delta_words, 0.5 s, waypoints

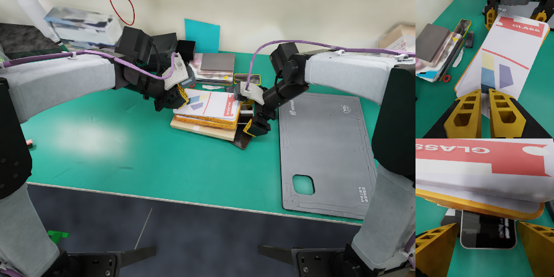R 120 535 333, -57 82 -3, 6 8 99, 93. L -67 486 363, 67 72 18, 26 0 -97, 8. Camera 568, 0 90 43, 100 0 0

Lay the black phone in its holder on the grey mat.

R right 1 up 9 away 2 tipleft 2 L left 17 down 23 near 8 tipnear 3 ccw 1 tipleft 4 close 1
